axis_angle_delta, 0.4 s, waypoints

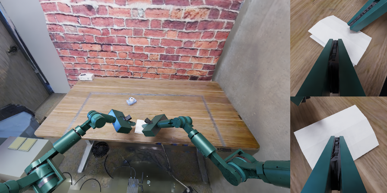R 569 7 38, 42 57 -71, 80 -60 0, 0. L 570 78 64, 36 -60 -71, -86 -51 1, 0. Base. Camera 60 -1 755, 75 0 -66, 0 -100 0

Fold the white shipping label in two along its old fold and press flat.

right position: 2.6 -0.4 -1.0; rotation: -0.70 -0.58 -0.43 0.3
left position: 0.6 -1.1 -1.8; rotation: 0.69 -0.72 0.05 0.2
